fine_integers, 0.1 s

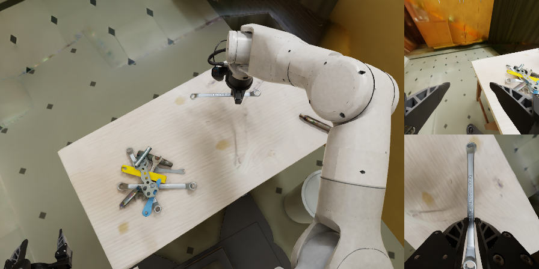R 472 -370 100, 1 2 -100, 81 -58 0, 14. L 363 298 168, 81 -22 -55, -28 -96 -3, 82. Camera 158 -44 972, 28 -17 -95, -53 -85 0
47207,-36981,9984,-27824,-14351,-240,1397,36294,29842,16805,26457,-4014,14299,8240

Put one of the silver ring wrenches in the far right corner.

46906,-42387,9803,-29920,-11516,-382,0,36294,29842,16805,26457,-4014,14299,8240
